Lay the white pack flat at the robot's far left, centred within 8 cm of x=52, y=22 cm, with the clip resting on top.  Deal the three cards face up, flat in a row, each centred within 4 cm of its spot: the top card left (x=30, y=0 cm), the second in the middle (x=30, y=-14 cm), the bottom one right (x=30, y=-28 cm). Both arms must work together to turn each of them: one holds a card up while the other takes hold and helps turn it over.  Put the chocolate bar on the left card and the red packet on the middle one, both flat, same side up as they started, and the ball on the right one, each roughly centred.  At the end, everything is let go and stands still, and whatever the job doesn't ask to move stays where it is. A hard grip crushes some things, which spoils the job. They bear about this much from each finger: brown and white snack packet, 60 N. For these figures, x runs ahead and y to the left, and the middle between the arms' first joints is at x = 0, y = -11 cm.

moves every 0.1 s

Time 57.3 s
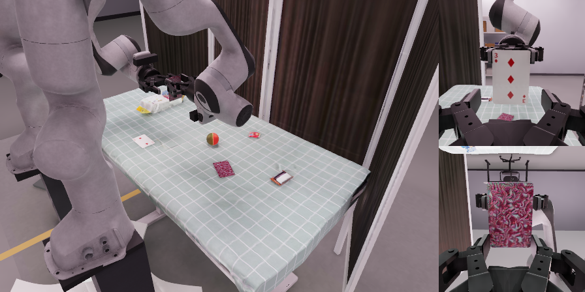C534 R464603497435499576424500435052e450509400 L460615502565500424424500435077e372512510

L510507491
L508505493501500499500
L506501495
L506500495
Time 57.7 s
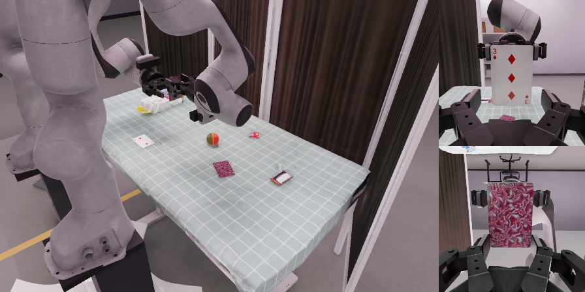C534 R464603497435499576424500435052e450509400 L463617499565500424424501435077e374513511

L505501494
L505501494
L505501495
L504501496
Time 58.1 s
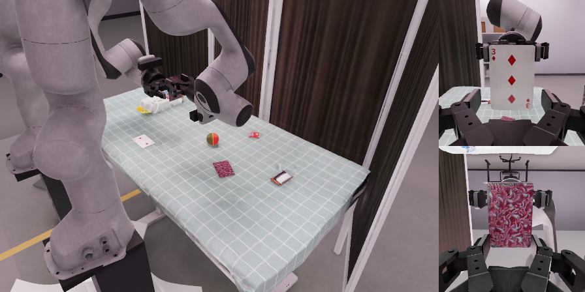C534 R464603497435499576424500435052e450509400 L465617497565500424424501435077e375513510

L502501498501499499471
L500501500501499499471
L500501500500500500474
L500500500500500500484
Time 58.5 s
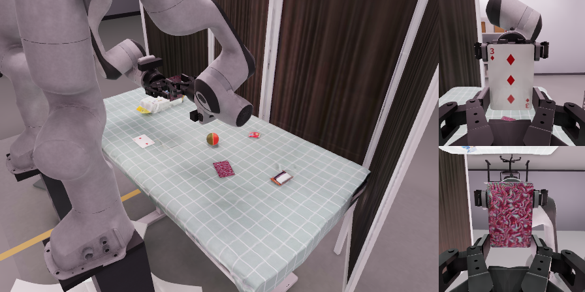C534 R464603497436499576424500436052e450509400 L465617497565500424424502435053e375513510

L500500500500500500494
L500500500500500500495
L500500500500500500495
L500500500500500500495
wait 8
R499500500500500500516
R499500500500500500516
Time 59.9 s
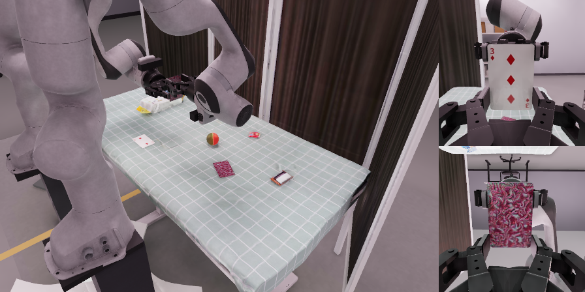C534 R464603497435499576424500435057e450509400 L465617497565500424424502435052e375513510

R499500500500500500516
R502501500500501499507
R503501500
R502500500
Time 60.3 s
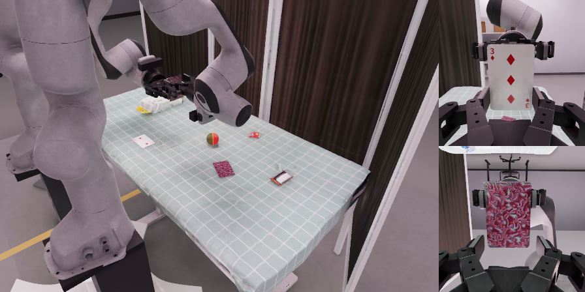C534 R464603497435499576424500435068e449508400 L465617497565500424424502435052e374512509

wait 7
R506501493495501498500 L494507497506499505490
R512502487491502495500 L488514493512499511490
R515502483489502494500 L484515490516500514490
R513504485489502495500 L486513490515501513490
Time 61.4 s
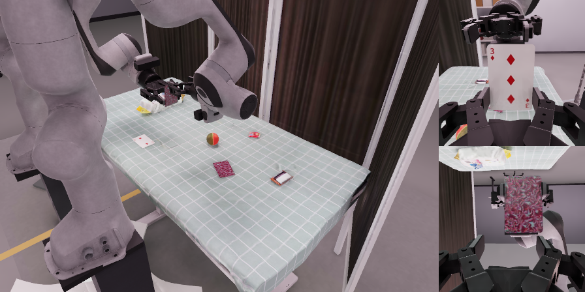C534 R469605492439513578421497438068e442506398 L460623494564523426424502435052e368508500

R512511487489502495500 L487517492514500512490
R512511487489502494500 L486518492514500512490
R512511488489502494500 L486517492514500513490
R512512488489502494500 L487516492514500513490
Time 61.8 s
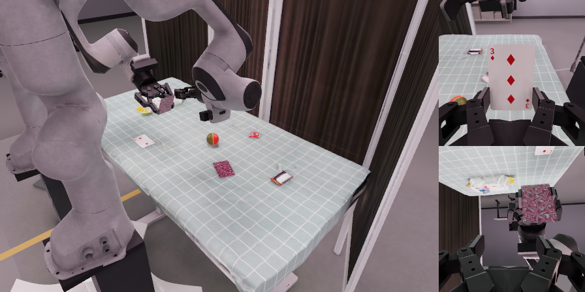C534 R474609487443531576419495442068e436505397 L454630492557548434424502436052e361505490

R512514489489502495500 L488517492514500512490
R512515489489502495500 L488518491515500512490
R512515490489502494500 L490518492515500513490
R511515491489502494500 L491518492515499513490
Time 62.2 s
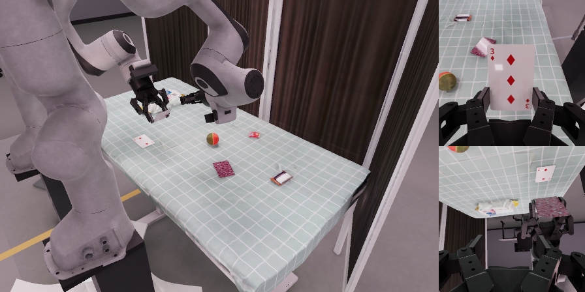C534 R480616482450548572416493446068e433505397 L449638488546571447423502436052e357504482

R510516492489502494500 L492519492514499512490
R510517492489502494500 L493519492514500512490
R511516492489503494500 L495520492514500513490
R511516492489502495500 L498521493515500513490
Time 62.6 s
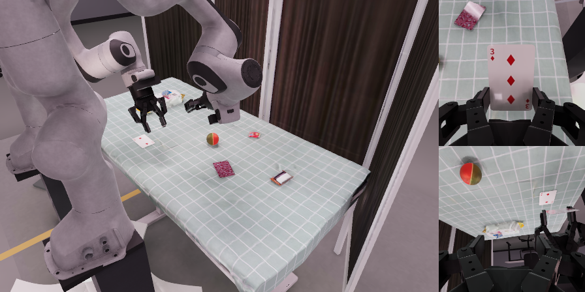C534 R485623478457563565413492451068e431505397 L446647485532587463423501436052e359505480

R511516491489502495500 L499521494515500513490
R511516492489502494500 L499520495515499513490
R511516493489502494500 L499521496514499512490
R510517493489502495500 L499522497514500512490
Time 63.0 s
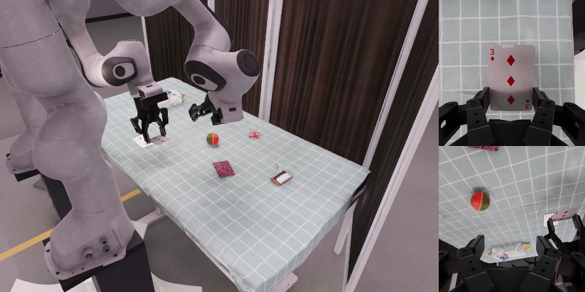C534 R489629474465576555411492455068e431505398 L445656482515597482424500436052e367506482

R512517492489502495500 L499522500515500513490
R512517491489503494500 L500522501517500514490
R512516492489503494500 L500524500514500511490e530511519
R511517493489502494500 L500527499512500508490e533513517
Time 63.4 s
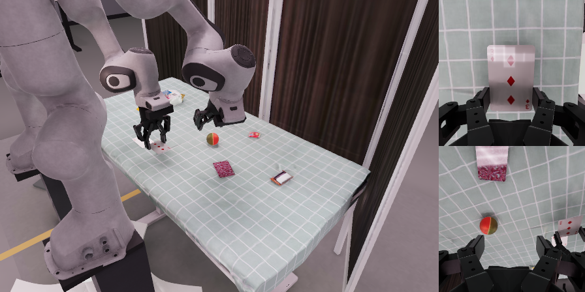C534 R495636470475586544408493461068e433505399 L444662482503600495423499436052e375509487

R511518493488502495500 L500524502508500505490e529512513
R512517493489502494500 L501518502504500502490e521509509
R512516493489502494500 L503508501
R511517492489503494500 L502503501
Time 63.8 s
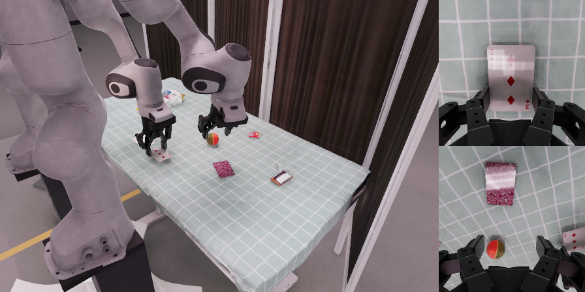C534 R499643467484594530406495465068e438506400 L444668482499600500424499436052e383512491

R510519493489502494500 L501502500501500499524
R510519494489502494500 L502501500501500499524
R509520494489503495500 L502500500500500499524
R509520494489503494500 L502499500500500499514
